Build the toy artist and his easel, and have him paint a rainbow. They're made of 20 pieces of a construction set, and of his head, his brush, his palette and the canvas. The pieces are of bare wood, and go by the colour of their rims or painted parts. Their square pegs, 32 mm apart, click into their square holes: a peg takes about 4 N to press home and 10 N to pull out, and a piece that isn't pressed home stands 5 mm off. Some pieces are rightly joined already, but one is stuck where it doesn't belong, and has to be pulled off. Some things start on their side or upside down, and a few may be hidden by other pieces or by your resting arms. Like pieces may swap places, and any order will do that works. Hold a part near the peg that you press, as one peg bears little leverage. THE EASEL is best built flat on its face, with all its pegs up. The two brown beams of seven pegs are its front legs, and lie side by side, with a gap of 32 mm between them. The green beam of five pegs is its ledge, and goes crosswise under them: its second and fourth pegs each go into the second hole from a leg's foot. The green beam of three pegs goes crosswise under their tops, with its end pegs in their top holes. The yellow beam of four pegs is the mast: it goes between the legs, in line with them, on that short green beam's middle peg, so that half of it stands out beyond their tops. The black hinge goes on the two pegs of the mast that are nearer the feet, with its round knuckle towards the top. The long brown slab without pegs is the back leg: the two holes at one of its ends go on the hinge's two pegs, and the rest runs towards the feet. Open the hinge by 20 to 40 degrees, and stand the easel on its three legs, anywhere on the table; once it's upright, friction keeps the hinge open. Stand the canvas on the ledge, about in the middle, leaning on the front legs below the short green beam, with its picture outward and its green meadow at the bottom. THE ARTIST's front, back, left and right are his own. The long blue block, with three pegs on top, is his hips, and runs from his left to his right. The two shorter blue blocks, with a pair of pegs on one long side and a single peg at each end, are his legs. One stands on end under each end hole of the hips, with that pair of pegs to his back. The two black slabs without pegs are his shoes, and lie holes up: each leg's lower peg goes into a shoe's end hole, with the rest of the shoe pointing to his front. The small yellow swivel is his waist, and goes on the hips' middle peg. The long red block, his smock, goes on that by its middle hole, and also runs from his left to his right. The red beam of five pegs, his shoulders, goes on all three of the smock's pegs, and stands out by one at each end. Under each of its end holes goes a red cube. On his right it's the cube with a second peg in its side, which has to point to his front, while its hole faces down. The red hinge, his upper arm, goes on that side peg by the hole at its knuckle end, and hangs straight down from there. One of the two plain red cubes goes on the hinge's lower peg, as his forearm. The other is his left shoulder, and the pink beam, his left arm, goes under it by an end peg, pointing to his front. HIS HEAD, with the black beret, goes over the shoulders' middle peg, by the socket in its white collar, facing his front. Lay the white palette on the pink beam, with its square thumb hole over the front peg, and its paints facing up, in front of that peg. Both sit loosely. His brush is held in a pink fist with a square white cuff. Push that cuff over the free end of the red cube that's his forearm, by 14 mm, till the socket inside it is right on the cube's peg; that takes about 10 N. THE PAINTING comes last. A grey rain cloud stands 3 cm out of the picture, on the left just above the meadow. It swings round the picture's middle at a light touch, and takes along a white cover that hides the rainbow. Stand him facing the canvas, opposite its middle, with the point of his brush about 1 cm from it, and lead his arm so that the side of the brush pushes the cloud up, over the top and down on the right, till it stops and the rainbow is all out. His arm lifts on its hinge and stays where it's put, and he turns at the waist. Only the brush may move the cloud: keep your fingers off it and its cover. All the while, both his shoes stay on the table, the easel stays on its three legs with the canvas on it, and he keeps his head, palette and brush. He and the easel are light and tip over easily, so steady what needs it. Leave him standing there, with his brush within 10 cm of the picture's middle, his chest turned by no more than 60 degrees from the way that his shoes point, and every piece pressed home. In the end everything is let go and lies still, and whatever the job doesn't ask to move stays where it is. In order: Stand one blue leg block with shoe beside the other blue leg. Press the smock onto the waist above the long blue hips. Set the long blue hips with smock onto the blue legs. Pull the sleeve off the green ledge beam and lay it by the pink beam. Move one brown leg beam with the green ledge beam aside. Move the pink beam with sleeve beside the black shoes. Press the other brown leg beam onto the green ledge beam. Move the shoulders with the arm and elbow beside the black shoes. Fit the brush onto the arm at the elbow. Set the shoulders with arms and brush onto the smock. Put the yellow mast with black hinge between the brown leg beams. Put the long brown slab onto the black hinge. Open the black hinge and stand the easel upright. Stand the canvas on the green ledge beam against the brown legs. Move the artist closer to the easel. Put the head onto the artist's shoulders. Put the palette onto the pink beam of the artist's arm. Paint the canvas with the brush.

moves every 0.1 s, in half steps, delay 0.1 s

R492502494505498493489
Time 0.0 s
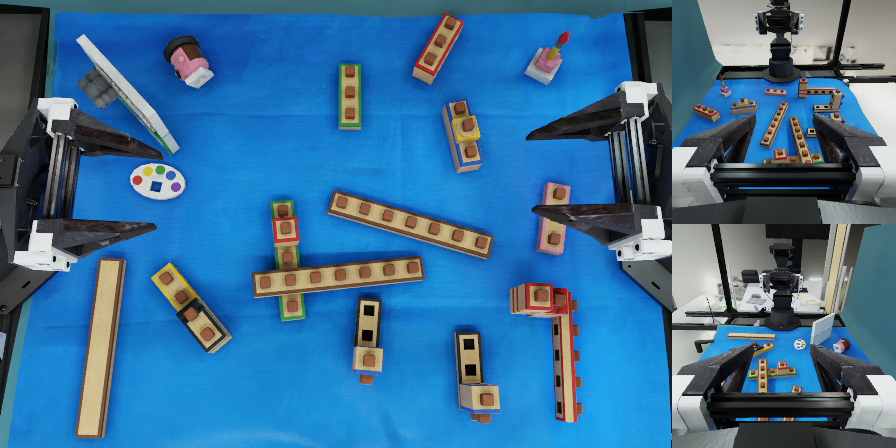C577 R547620291400503499499497600063 L461626290600505499499500400064

R482504487509496486489
R470510476514490479493
R464514470517488474500
R463518466522486471500
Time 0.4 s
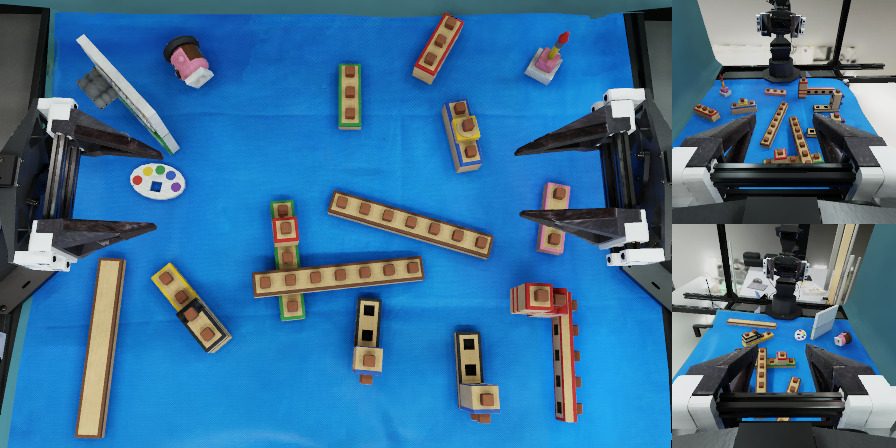C577 R544624289401514497495491599052 L461626290600505499499500400064

R465520465522484471500
R468520462522482471500
R469520461521480473500
R475520458521478473500
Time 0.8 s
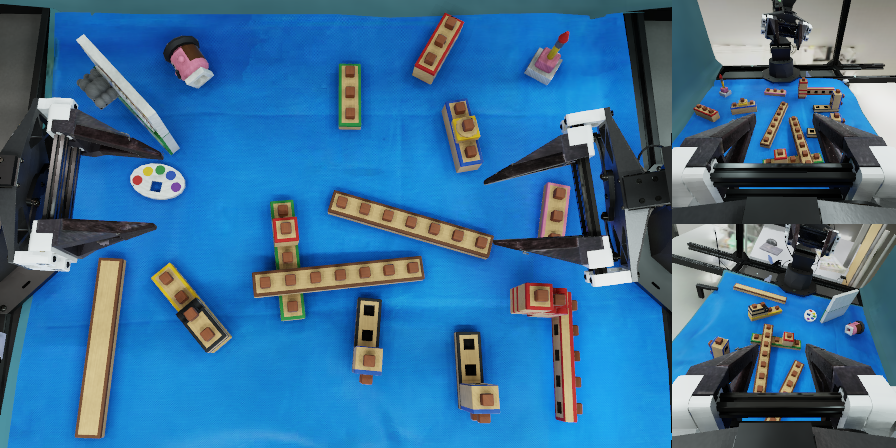C577 R539630284407534491483478596052 L461626290600505499499500400064

R476520457519478474500
R481518455517478474500
R483520455518476472500
R488516457518476475500
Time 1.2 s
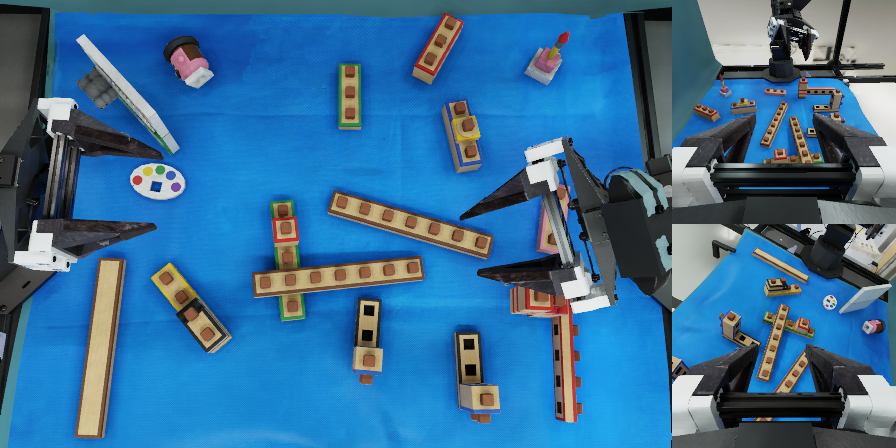C577 R536636277417553485465469588052 L461626290600505499499500400064

R489516456517474477500
R492514456517474477500
R495516456517472477500
R498514453515472478500
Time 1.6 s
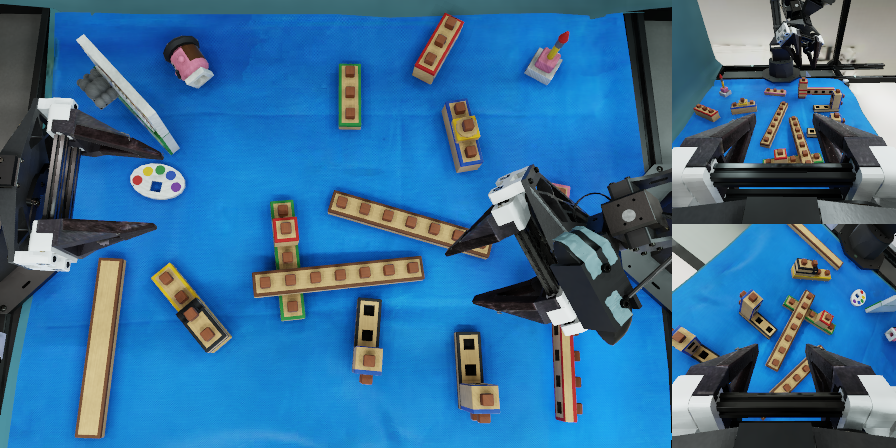C577 R535643271430569481445466577052 L461626290600505499499500400064

R499512455514472479500
R500510453514470479500
R503508453514468479500
R506508454511468479500
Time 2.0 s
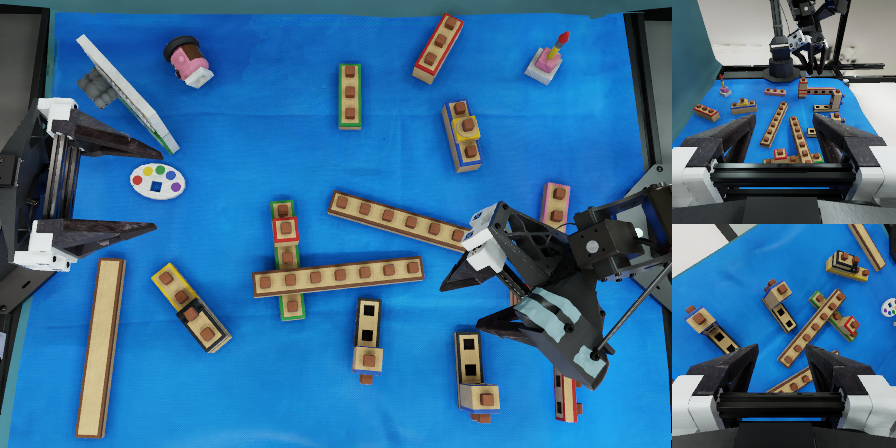C577 R536648264446581478427469561052 L461626290600505499499500400064

R509506454509468481500
R510506455509468481500
R512504454509468481500
R515504454508466479500
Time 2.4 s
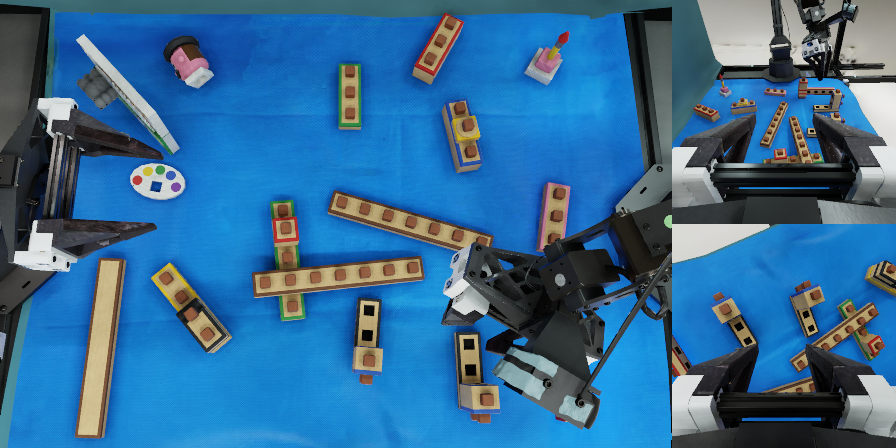C577 R538652258464590476413476542052 L461626290600505499499500400064

R517504454508466479500
R517500454506466480500
R519498455505466482500
R520498457505464482500
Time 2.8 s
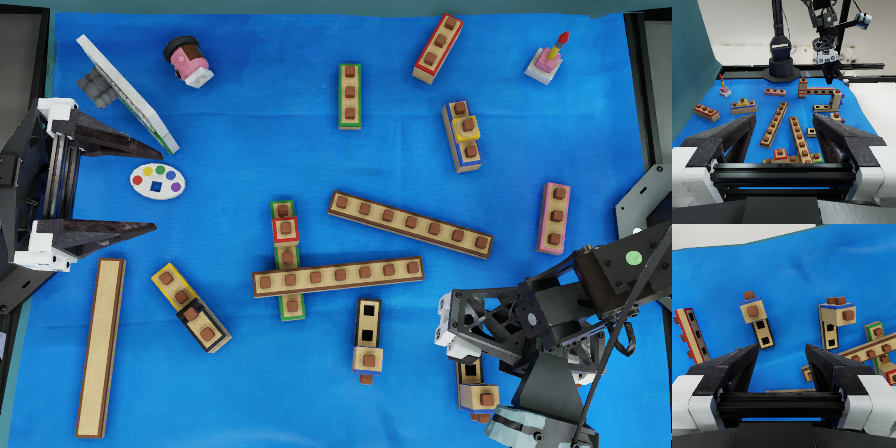C577 R541656251483596477403488521052 L461626290600505499499500400064

R520498457504464480500
R516504464501474486500
R511508471497484494500
R505508476496490498500
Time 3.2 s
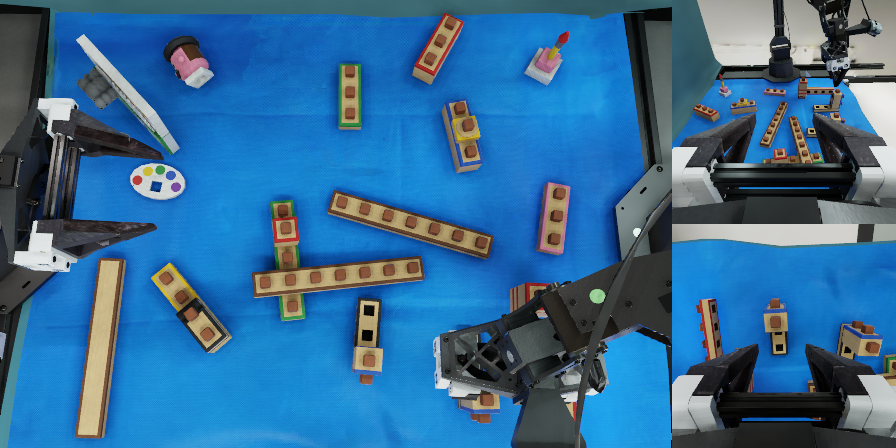C577 R544659246499598479400499502052 L461626290600505499499500400064

R505506479497492500500
R506504483497494500500
R506502486
R506504489
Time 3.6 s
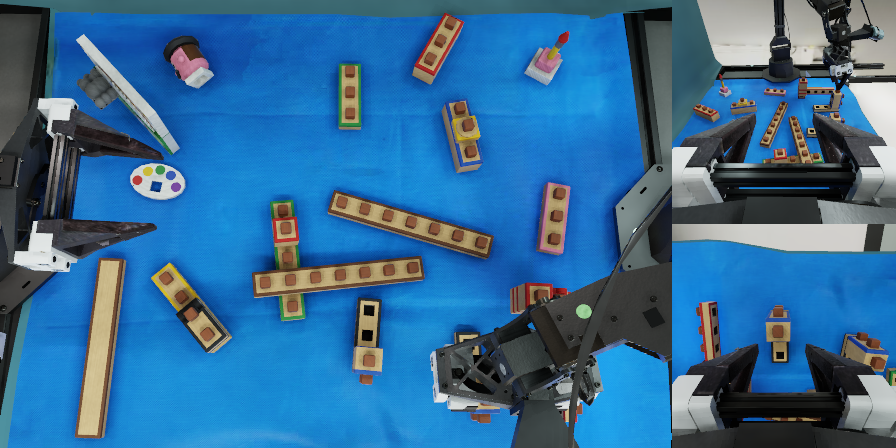C577 R545662244501598479400500498052 L461626290600505499499500400064

R507506490
R505506490
R507502490
R506496492
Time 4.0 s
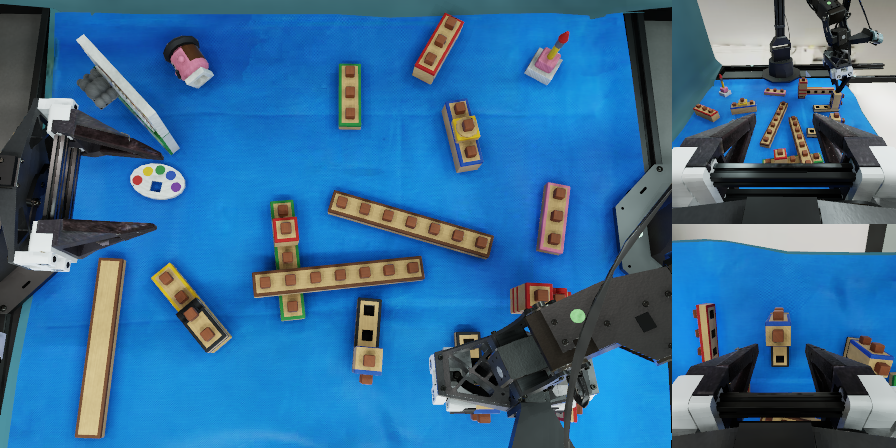C577 R545665243501598479400500498052 L461626290600505499499500400064

R506492492
R506492492
R505492493
R505490493
R505490493
R505490493
R505490493
R505490493
R505490493
R505490493
R504490496
R503490497
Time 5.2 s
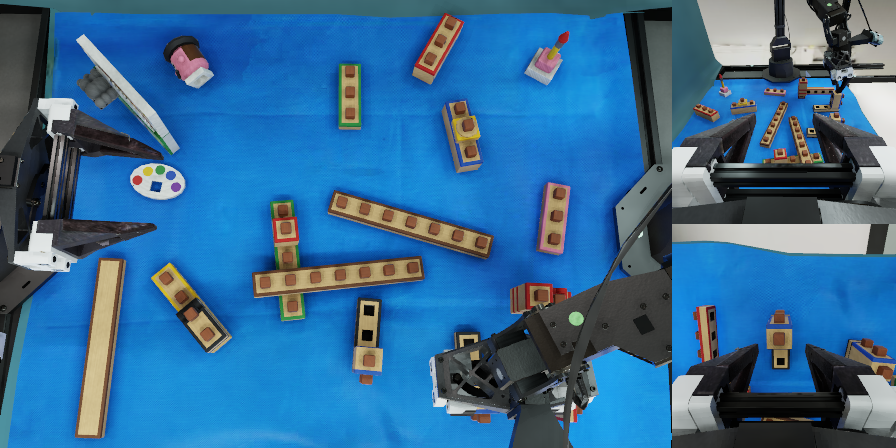C577 R545666243501598478400501498052 L461626290600505499499500400064

R501490499
R503492497
R501492499
R500492497
R501492499
R500492500
R500492500
R499492499
R500492500
R501492499
R501492499
R500494500
R500508497
R503522494
R504522496
R503524494
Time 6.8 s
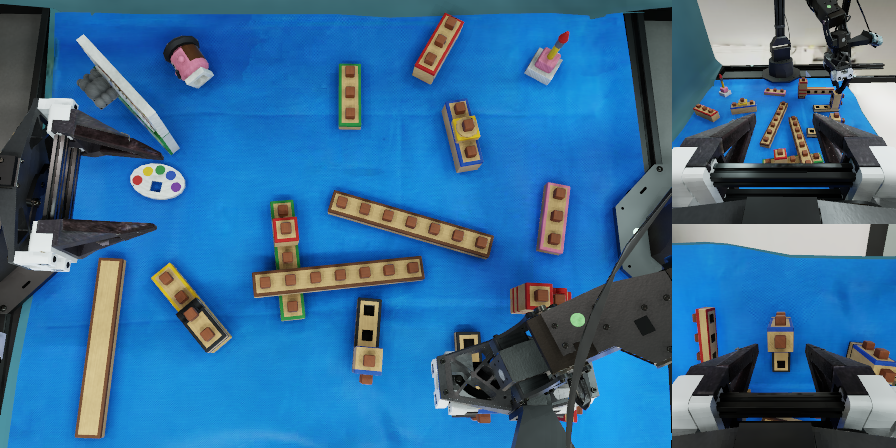C577 R546667242500597478400500498052 L461626290600505499499500400064

R503524494
R502522493499498499500
R500518494
R502516496
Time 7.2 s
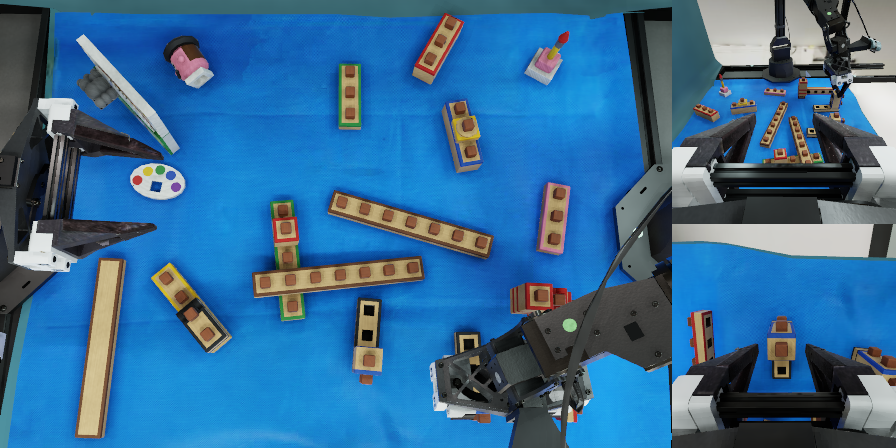C577 R546671241501597477400500497052 L461626290600505499499500400064

R502516496
R500518494
R500514494
R501510499
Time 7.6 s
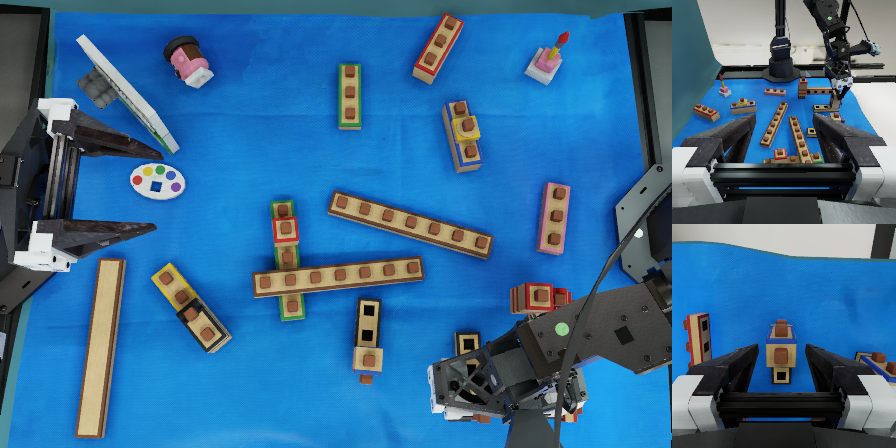C577 R546673241501597477400500497052 L461626290600505499499500400064

R503504500
R503502500500502500460
R503502500500502500460
R501500499500502500462
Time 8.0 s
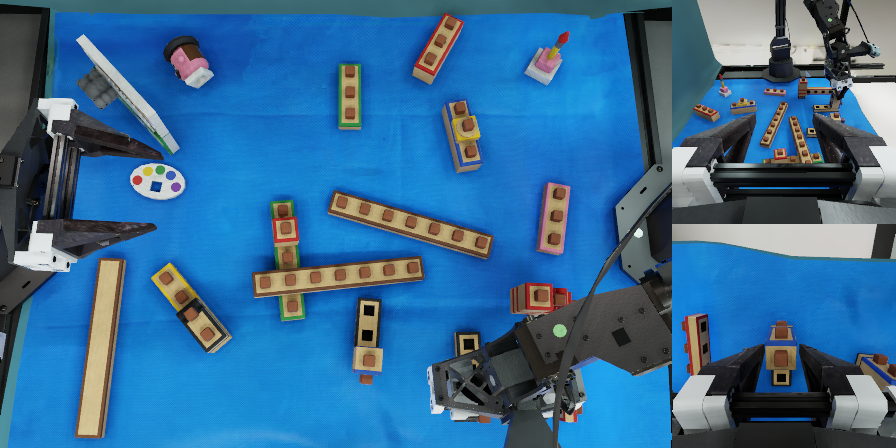C577 R546674240501597477400500497034 L461626290600505499499500400064

R501500499500502500470
R501500499500500500471
R500500500500502500470
hold
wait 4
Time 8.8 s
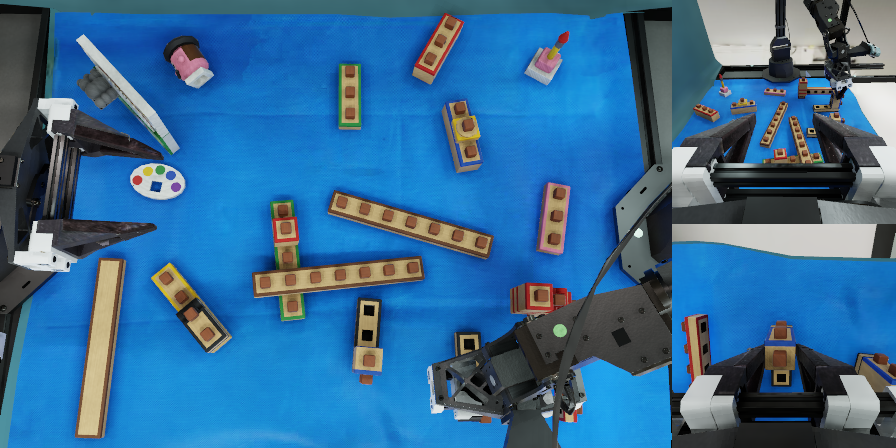C577 R546674240501597477400500497030 L461626290600505499499500400064

R494470503500500503490
R487440507498502504490
R462434518498506504490
R438444530500510503490
